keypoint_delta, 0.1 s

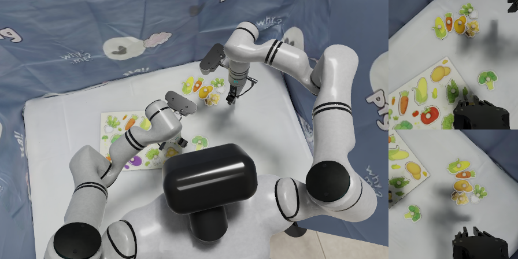R 145 865 355, 9 99 -6, 56 0 83, 22. L -62 898 207, 4 100 6, 86 -1 -52, 22. Camera 950, 0 96 27, 100 0 0

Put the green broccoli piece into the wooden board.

R509499509495500501502500496 L535498506499501491493500499
